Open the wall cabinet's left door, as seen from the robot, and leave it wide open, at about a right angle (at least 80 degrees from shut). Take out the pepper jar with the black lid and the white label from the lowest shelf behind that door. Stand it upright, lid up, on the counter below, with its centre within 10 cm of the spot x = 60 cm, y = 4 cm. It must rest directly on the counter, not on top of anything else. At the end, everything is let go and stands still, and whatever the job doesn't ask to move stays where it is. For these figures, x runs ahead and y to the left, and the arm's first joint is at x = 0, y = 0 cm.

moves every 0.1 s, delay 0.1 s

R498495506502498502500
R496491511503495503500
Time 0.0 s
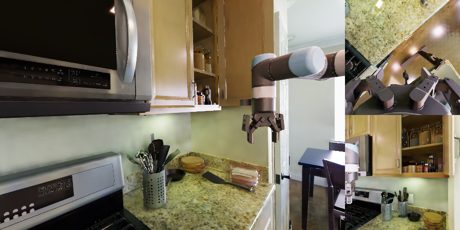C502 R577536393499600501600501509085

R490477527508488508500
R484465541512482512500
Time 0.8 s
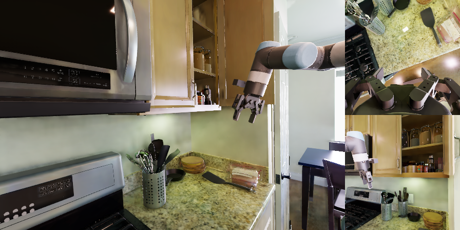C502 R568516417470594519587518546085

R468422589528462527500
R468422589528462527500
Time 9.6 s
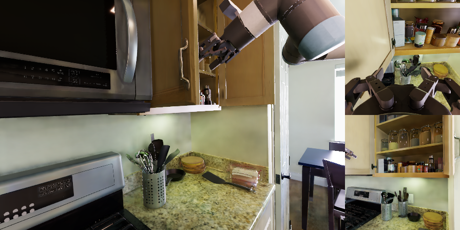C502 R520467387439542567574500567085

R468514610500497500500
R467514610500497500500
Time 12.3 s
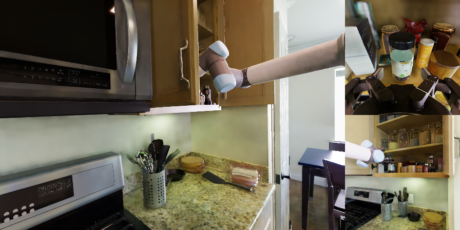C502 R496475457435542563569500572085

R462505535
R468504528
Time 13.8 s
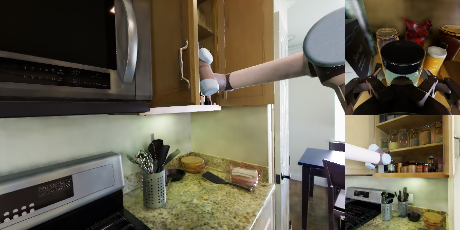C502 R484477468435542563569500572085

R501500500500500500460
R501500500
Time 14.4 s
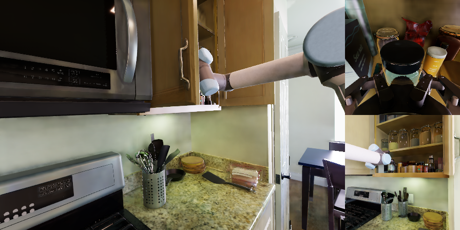C502 R484477468434542563569500572065

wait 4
R502492498
R504484496
R518481483
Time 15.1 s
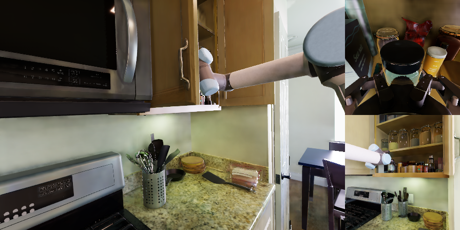C502 R484477468435542563569500572065

R532479470
R551481452
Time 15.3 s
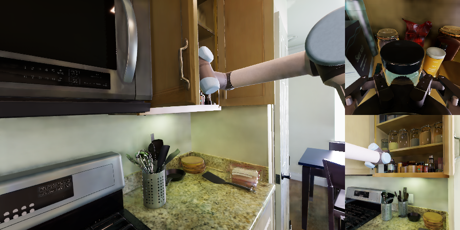C502 R485475466435542563569500572065

R566486438
R575498429
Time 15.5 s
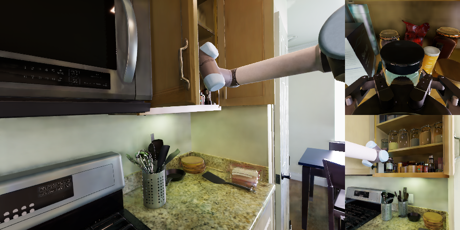C502 R491473461435542563569500572065

R579509425
R572535432
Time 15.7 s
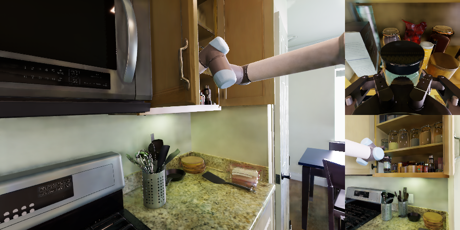C502 R499472453435543563569500572065

R563558440
R545581456
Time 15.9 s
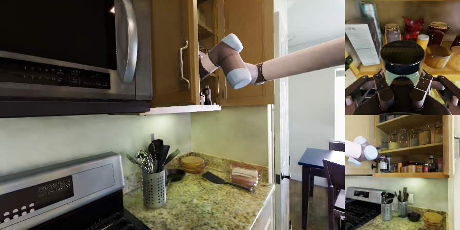C502 R508475444435543563569500572064

R531597470
R518607482
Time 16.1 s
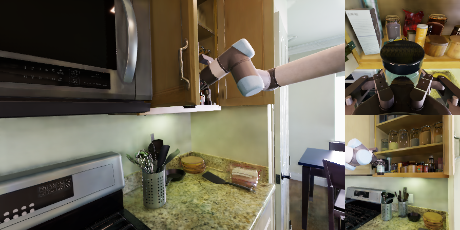C502 R515484438435542563569500572064

R511612489
R507615494
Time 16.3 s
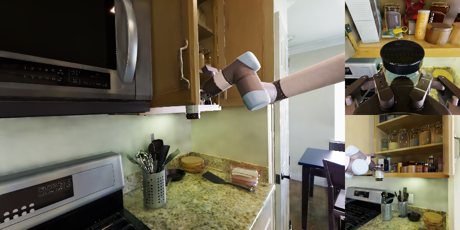C502 R517497436435542563569500572065

R504617496
R503618497
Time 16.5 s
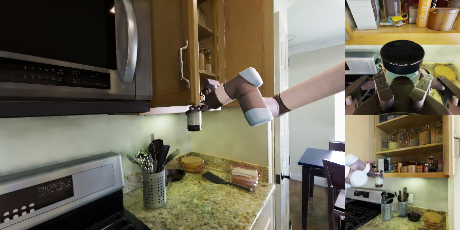C502 R518511435434542563569500572065

R503618497
R503618498
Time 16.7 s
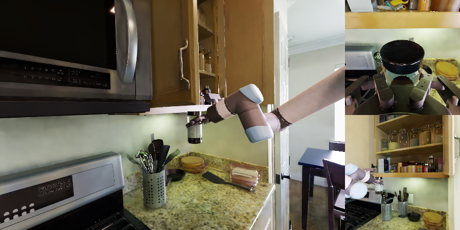C502 R518525435434542563569500572065

R503618498
R502619498
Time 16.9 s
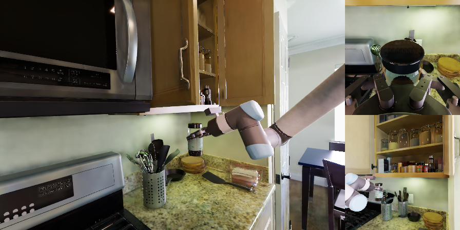C502 R518540435434542563569500572065

R502619498
R502618497
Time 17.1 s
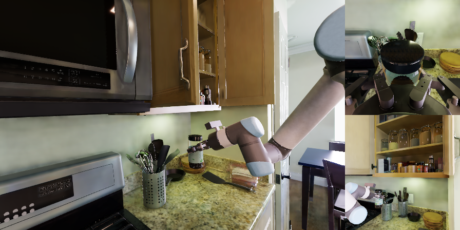C502 R518554435434542563569500572065

R503617497
R503606497
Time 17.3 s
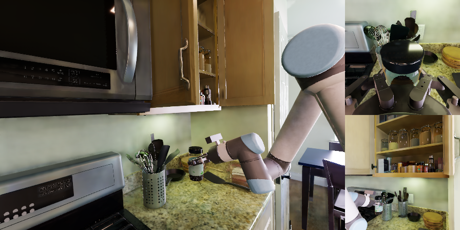C502 R518568435434542563569500572065

R503595497
R502574498
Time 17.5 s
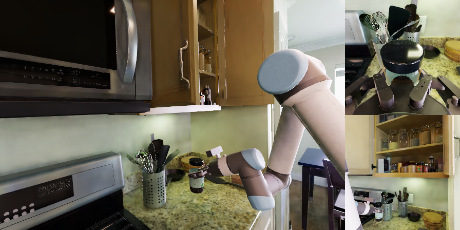C502 R519581434434542563569500572065

R501556499
R501536500
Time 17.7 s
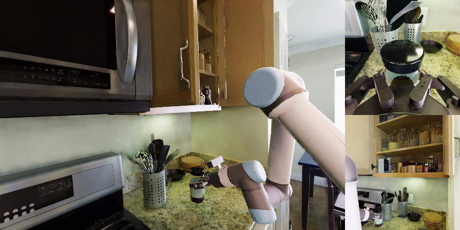C502 R519591434435542563569500572065

R500521501
R500511501
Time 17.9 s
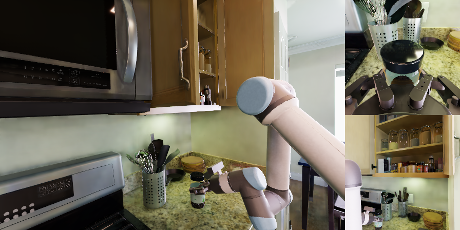C502 R519596433435542563569500572065

R500505502
R500502502
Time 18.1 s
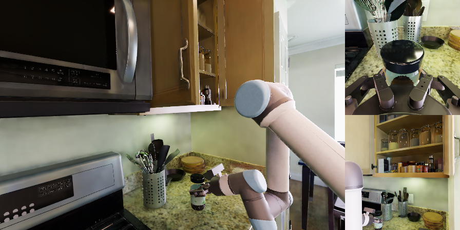C502 R519598433435542563569500572065

R499501502
hold
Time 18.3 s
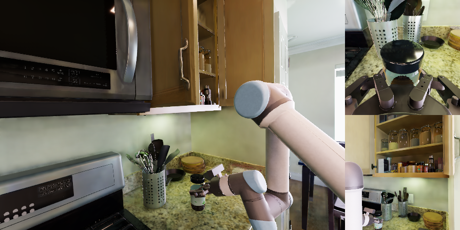C502 R519598433435542563569500572065

hold
hold
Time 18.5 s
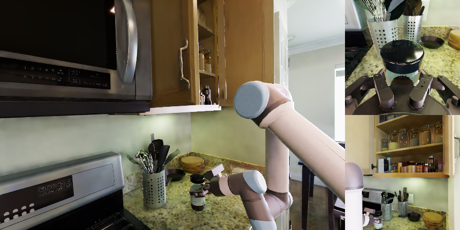C502 R519598434434542563569500572065

hold
hold
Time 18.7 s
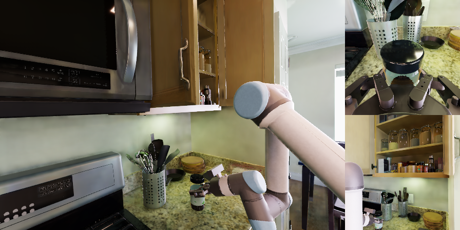C502 R519598434434542563569500572065

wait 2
R501504499
R500507499
R500512499
R500516500
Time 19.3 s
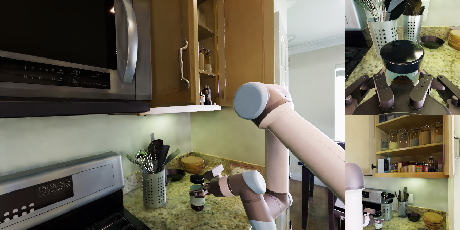C502 R519599434434542563569500572065

R500517500
R500517500
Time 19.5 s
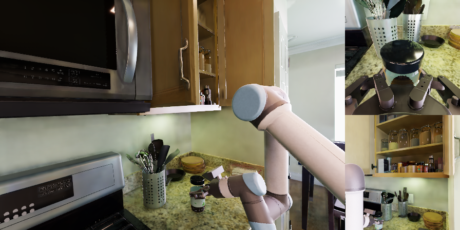C502 R519601434435542563569500572065

R500513500
R500509500
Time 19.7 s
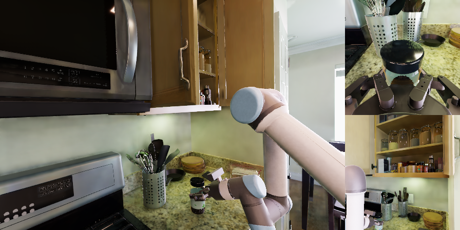C502 R519603434435542563569500572065

R500505500
R500503500
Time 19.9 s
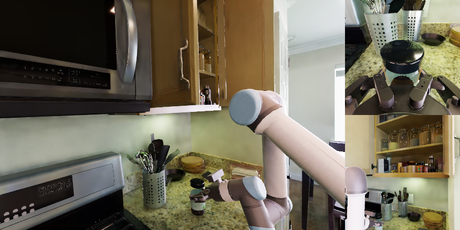C502 R519604434435542563569500572065

hold
hold
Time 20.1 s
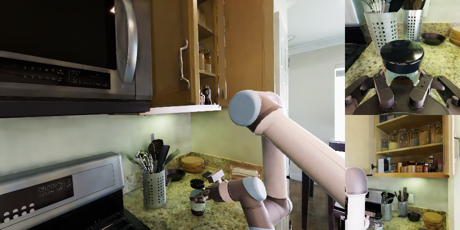C502 R519605434435542563569500572065

hold
hold
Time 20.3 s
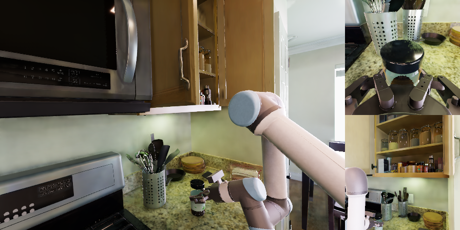C502 R519605434434542563569500572065

hold
R500499500500500500521
R500498500500500500521
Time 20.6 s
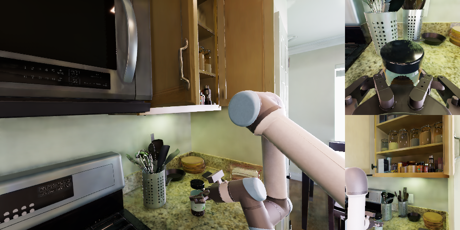C502 R519605434434542563569500572065

R500498500500500500521
R500498500500500500521
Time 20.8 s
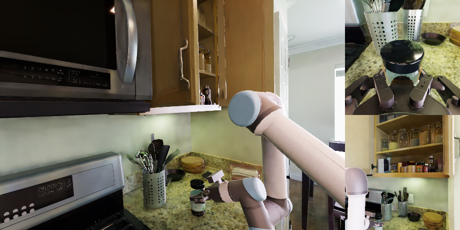C502 R519605434434542563569500572065

R505494495500500500521
R510490490500500500508
